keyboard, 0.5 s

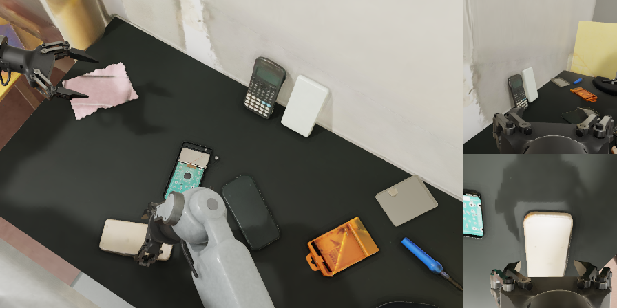R -207 1078 230, -49 87 7, -13 1 -99, 89. L -290 864 515, 95 28 -13, -11 -9 -99, 89. Camera 1117, 0 93 37, 100 0 0

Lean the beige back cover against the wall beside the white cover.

R> a1 f15 w4
